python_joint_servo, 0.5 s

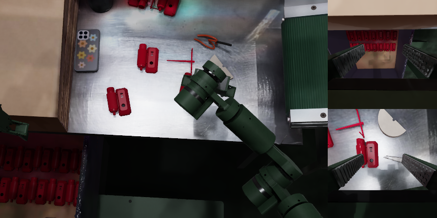R joints 148 -112 45 63 16 -109 -117, 515 -139 62, 26 -5 -96, -21 -98 0, 85. L joints -115 -75 111 -134 -44 147 -52, 325 426 103, -2 -2 -100, -1 -100 2, 85. Camera 68 -27 1157, 33 2 -95, 5 -100 0
right.servo_j([2.588, -1.961, 0.782, 1.092, 0.272, -1.905, -2.036])
right.gripper.move(0.085)
left.servo_j([-2.002, -1.313, 1.929, -2.345, -0.775, 2.557, -0.906])
left.gripper.move(0.085)

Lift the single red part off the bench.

right.servo_j([2.685, -2.048, 0.707, 0.812, 0.276, -1.690, -2.034])
